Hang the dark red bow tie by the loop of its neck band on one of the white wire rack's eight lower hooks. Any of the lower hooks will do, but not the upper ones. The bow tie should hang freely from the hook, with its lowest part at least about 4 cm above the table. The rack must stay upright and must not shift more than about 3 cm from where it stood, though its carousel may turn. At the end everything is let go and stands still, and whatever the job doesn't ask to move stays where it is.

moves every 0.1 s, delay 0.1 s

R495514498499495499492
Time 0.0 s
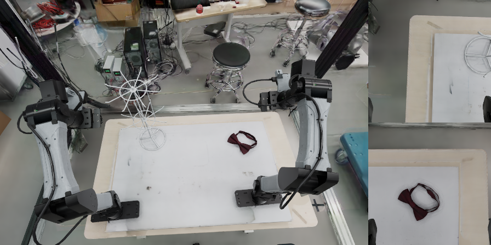C558 R582659370495588548600502507098 L406659353496588547600500508098

R491527496498489498492
R488536493497485498485
R484534491498482498489
R483529492500482499495
R483530493500482499489
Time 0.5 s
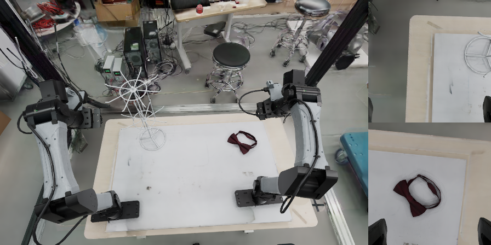C558 R580675369491591540598501521080 L406659353496588547600500508098

R483532493500482499489
R483532493499482499494
R484533493499483499489
R484533494500483499490
R485532493500483500495
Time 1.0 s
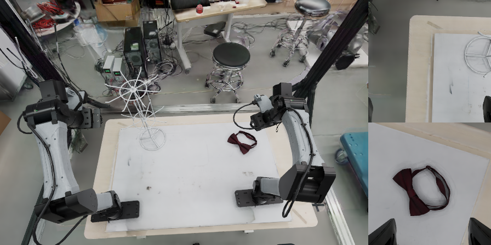C558 R576692367486593534592500539060 L406659353496588547600500508098

R486533494499483500490
R486534495500483500490
R485534495499483500495
R486536494498484500500
R487533495498485500500
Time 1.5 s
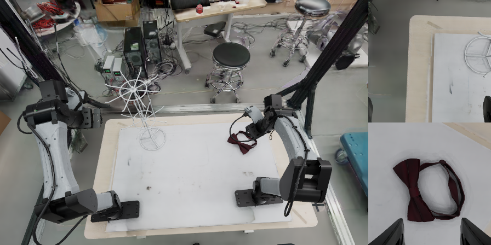C558 R572708365482594529583499555050 L406659353496588547600500508098

R489529495498487500500
R490524496498489500500
R491516498499491501500
R491513498499493501500
R492511499499493502500
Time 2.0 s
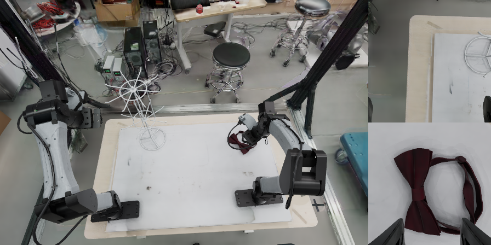C558 R571718364481595524577499564050 L406659353496588547600500508098

R492511498499494502500
R492510498499494502500
R492509498500495502500
R492508499500495502500
R492508499499495502500
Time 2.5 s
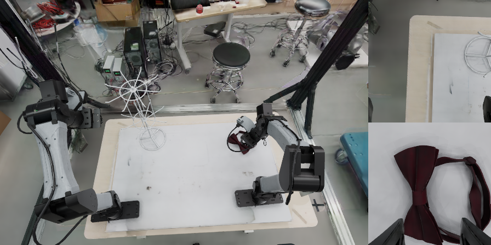C558 R570722364480595522573499568050 L406659353496588547600500508098

R493506499499496502500
R493504499500497502500
R493501499500497502500
R493500499500497502500
R494500500500498502500
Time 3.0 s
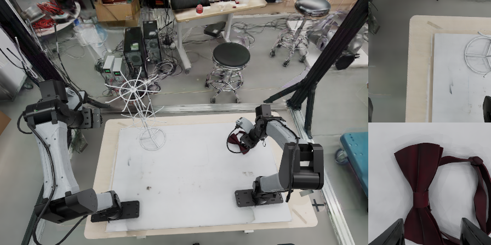C558 R570724364480596521572500569050 L406659353496588547600500508098

R494500500
R495500500
R496500500
R498499500
hold
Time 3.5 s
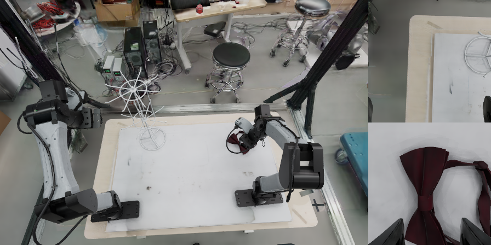C558 R568724364478595521571501570050 L406659353496588547600500508098

hold
hold
R496507502500499500500
R493514504
R494514501
R496514499
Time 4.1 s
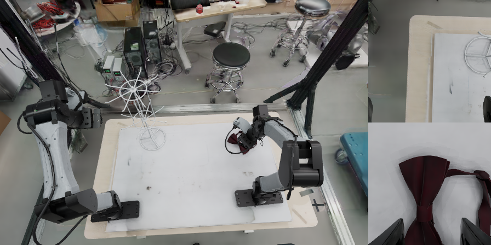C558 R566727365477595521569501572050 L406659353496588547600500508098

R497512501
R497513501
R498513500
R500509500
R500508499
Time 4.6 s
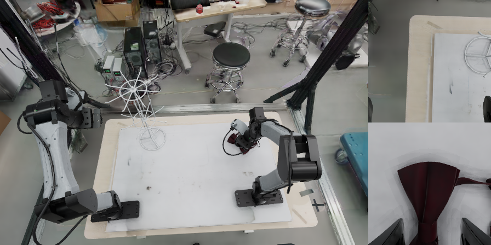C558 R565731366477595521569501572050 L406659353496588547600500508098

R500508500
R500509500
R500510500
R501507499499501499495
R501504499499501499495
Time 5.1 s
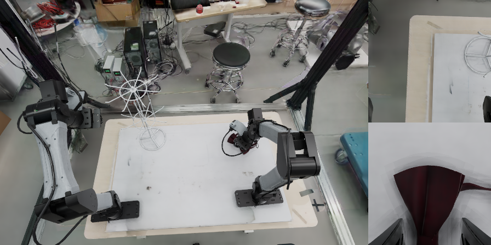C558 R564734367476595521569501572047 L406659353496588547600500508098

R502502499499502499492
R502502499499502499492
R502501500500502499492
R502501500500501499492
R502501499499501499492
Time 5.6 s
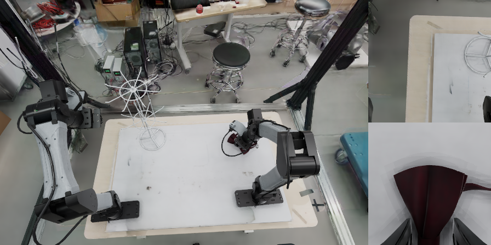C558 R564734367476595521569501572035 L406659353496588547600500508098

R502501500499501499492
R502501500500501499492
R502500500500501499492
R501500500500500499492
R501500500500500499492
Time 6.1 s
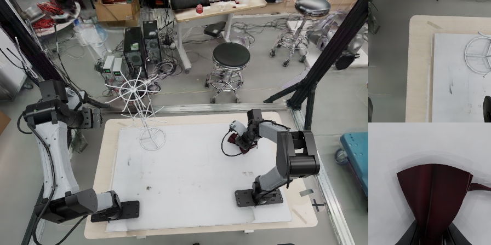C558 R564734366477595521570501572020 L406659353496588547600500508098

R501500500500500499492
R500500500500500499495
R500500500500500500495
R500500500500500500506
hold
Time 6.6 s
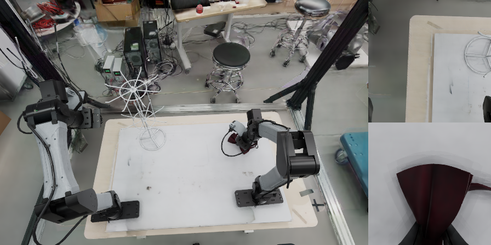C558 R564735366477595521570501572018 L406659353496588547600500508098

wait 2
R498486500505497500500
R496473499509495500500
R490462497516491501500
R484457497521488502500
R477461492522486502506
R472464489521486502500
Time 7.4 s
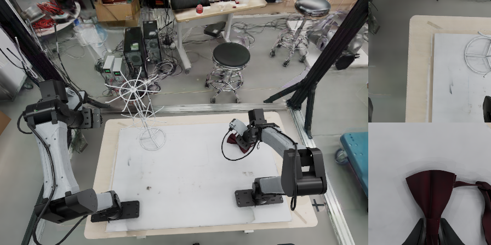C558 R560722365475590537563486577012 L406659353496588547600500508098

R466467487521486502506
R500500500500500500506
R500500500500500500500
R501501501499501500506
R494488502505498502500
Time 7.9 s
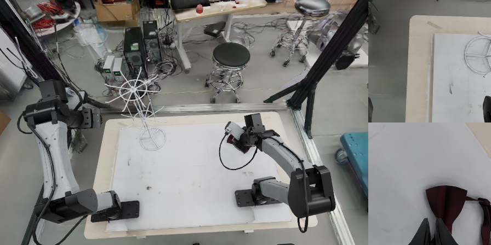C558 R555718362472586542556479580006 L406659353496588547600500508098

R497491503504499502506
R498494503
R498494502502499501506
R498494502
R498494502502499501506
